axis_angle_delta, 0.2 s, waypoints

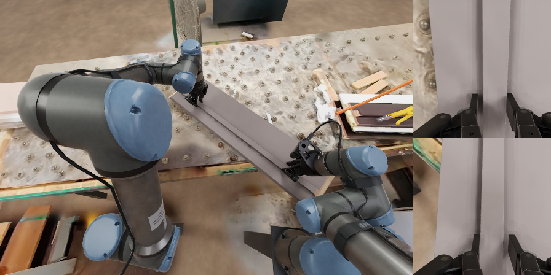R 301 -289 69, 21 28 -94, 79 -61 0, 33. L 615 123 65, -1 0 -100, 79 -61 -1, 33. Camera 58 -4 766, 45 8 -89, 10 -99 -4

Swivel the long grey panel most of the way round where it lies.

right position: 2.0 -2.0 -0.1; rotation: 0.00 -0.01 1.00 6.1; gripper: 3.3
left position: -2.7 1.4 0.2; rotation: 0.01 -0.06 1.00 6.6
